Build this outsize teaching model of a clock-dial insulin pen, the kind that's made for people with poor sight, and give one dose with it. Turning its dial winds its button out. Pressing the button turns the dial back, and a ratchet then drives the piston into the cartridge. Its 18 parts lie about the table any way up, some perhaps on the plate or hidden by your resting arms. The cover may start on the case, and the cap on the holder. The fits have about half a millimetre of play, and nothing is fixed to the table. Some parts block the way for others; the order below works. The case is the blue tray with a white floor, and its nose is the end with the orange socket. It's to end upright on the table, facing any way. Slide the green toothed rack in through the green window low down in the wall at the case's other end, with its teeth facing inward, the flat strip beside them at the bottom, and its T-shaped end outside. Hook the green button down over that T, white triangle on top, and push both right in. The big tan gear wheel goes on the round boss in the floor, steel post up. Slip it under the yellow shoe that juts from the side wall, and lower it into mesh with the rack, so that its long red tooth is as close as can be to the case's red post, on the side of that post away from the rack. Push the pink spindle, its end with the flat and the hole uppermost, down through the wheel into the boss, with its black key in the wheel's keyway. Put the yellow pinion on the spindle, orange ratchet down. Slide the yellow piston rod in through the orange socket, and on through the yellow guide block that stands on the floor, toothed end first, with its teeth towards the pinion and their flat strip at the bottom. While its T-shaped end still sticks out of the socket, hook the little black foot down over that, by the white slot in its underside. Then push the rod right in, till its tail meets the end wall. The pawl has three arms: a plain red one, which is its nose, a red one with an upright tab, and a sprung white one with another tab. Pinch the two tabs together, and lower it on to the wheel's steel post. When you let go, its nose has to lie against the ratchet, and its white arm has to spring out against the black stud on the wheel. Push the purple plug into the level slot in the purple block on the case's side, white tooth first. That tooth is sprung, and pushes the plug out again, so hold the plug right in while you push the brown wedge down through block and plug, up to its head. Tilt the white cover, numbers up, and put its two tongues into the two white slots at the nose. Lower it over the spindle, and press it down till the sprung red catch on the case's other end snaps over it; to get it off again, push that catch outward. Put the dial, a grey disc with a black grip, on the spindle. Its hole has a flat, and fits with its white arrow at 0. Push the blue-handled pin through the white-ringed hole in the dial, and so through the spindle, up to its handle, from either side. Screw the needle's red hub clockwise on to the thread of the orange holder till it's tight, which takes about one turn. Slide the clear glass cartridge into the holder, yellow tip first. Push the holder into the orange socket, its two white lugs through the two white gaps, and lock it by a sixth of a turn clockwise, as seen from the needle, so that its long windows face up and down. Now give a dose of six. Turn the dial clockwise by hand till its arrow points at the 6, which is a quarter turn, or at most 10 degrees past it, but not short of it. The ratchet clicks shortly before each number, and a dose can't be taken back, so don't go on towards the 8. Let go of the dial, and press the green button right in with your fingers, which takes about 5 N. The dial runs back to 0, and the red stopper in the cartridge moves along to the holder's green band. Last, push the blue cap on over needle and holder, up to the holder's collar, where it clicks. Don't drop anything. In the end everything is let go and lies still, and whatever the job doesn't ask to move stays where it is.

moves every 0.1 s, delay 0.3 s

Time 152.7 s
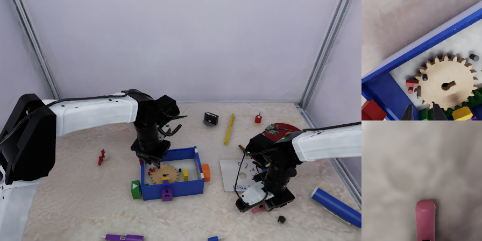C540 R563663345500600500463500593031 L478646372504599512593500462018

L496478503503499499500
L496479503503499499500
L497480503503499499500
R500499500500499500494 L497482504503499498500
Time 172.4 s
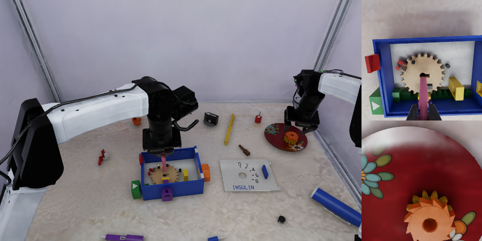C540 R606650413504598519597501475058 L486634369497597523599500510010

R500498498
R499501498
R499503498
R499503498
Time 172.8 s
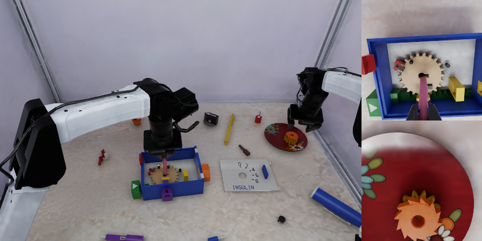C540 R609647413506598521596500474058 L486635369498598521600500509010

R499503499
R499503499
R499502499
R499502500
R499502500
R499502500
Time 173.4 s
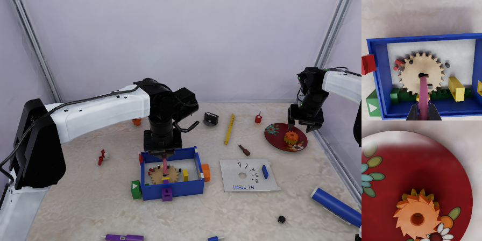C540 R609647412506598521596500474058 L486635369498598521600500509010

hold
L498501501
L497504502
L497504502
L498500502
L500496503
L500495504
L499495503
L499495503
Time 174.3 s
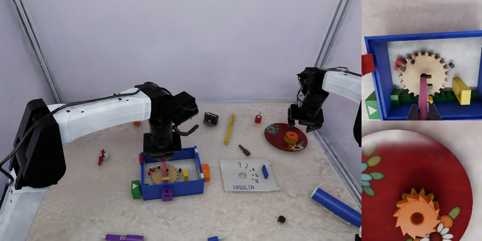C540 R609647412506598521596500474058 L485638369497598520600501509010

L499495503
L499495502
L499495501
L500495500
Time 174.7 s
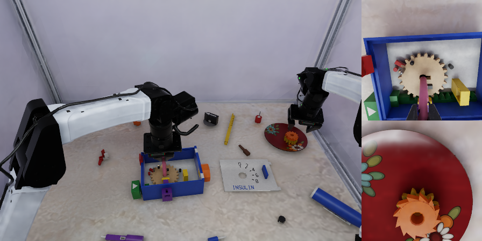C540 R609647412506598521596500474058 L486638369497598520600501510010

L500495500
L500495500
L500495500
L500496500
L500498500
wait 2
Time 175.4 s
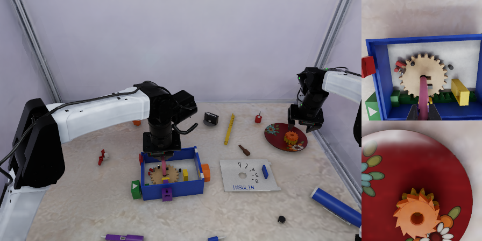C540 R609647412506598521596500474058 L485637369498598521600500510010

hold
L500504500
L500506500
L500509500
L500511500
L501511500
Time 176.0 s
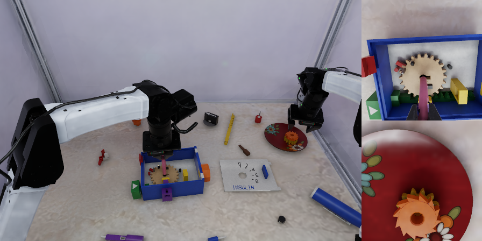C540 R609647412506598520596500474058 L485636369498598521600500510010

L501510501
L501510500
L501507500
L501505500
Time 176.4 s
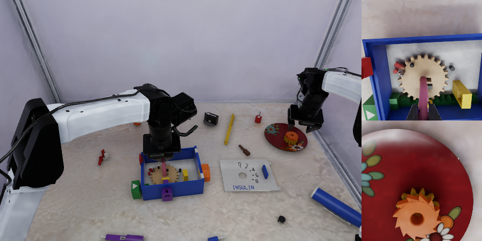C540 R609648412506598520596500474058 L485639369498598521600500509010

L501505500
L501505500
L500504500
L500504500
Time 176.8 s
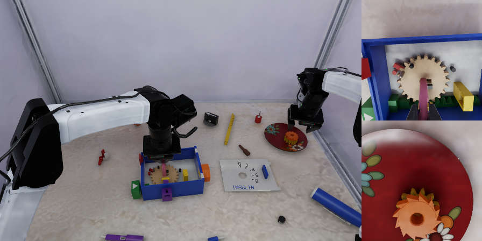C540 R609648412506598520596500474058 L485640369498598521600500509010

L500503500
L500503499
L500502499
L500502499
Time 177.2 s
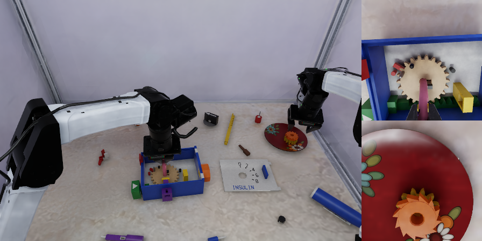C540 R609648412506598520596500474058 L485640370498598522600500509010

L500502499
L499502499
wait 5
L500505500
L500508501498500501500
L500511501
L501513501
L501515502
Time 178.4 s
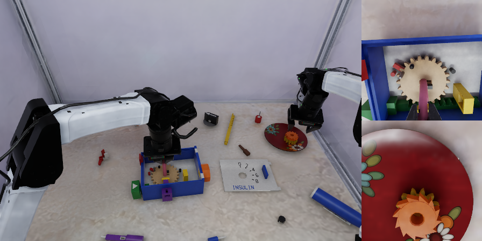C540 R609648412506598520596500474058 L486641370498598522600499509010

L501518502497500501500
L501517502497500501500
L501516502497500501500
L501514501497500501500
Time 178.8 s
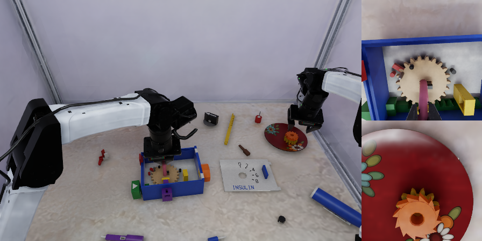C540 R609648412506598520596500474058 L486642370498598522600500509010

L501512501
L501511501
L501511501
L501509501
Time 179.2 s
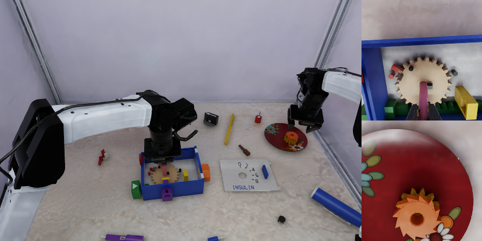C540 R609648412506598520596500474058 L486643370498598521600500510010

L500505501
L500502500
L500502500
L500502500
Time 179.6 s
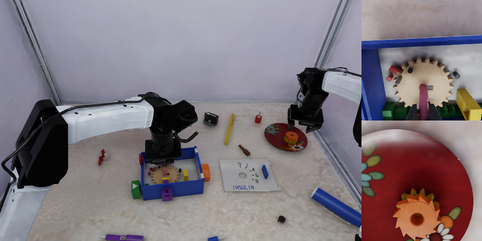C540 R609648412506598520596500474058 L486645370497598520600501510010

L500502500
L501502500
hold
hold
hold
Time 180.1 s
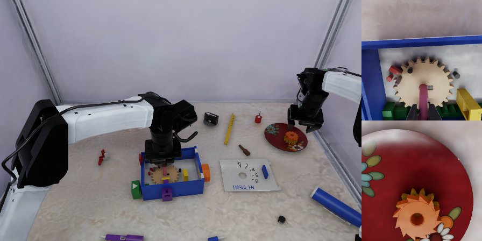C540 R609648412506598520596500474058 L486645370497598520600501509010

hold
hold
R497507503 L500502500500500500520
R493515505499501499500 L500502500500500500520
R494522507 L500500501500500500516
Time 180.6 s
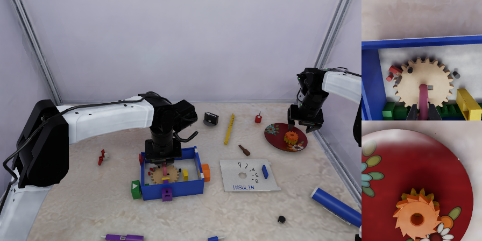C540 R609648412506598520596500474058 L486645370497598519600501509010

R495527507 L501492501
R497525507 L502481500503500498500
R500521507 L503476500503500498500
R501517504 L502475500503500498500
